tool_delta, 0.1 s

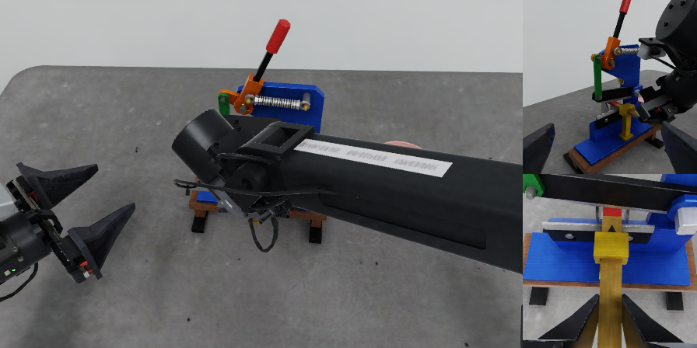R -4 492 411, 5 77 63, 100 1 -9, 16. L -181 407 343, 73 -1 68, 68 -1 -73, 80. Camera 618, 0 74 67, 100 0 0

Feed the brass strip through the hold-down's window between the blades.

R503500504499499501484 L500500500500500500501
